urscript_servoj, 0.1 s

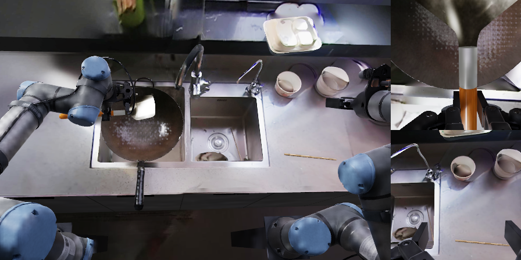R joints -73 -54 -111 -76 82 14, 379 -516 639, 50 0 -87, -1 -100 0, 87. L joints -102 -98 -109 -65 94 72, 468 235 359, -1 7 -100, -100 -9 0, 21. Camera 0 0 1396, 36 -9 -93, -4 -100 8
servoj([-1.2767, -0.9473, -1.9435, -1.3199, 1.4273, 0.2524]) # right
rq_move(1) # right
servoj([-1.7856, -1.7104, -1.8958, -1.1286, 1.6411, 1.2529]) # left
rq_move(195) # left

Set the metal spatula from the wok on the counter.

servoj([-1.7292, -1.7177, -1.9085, -1.1038, 1.6310, 1.2007]) # left
rq_move(255) # left
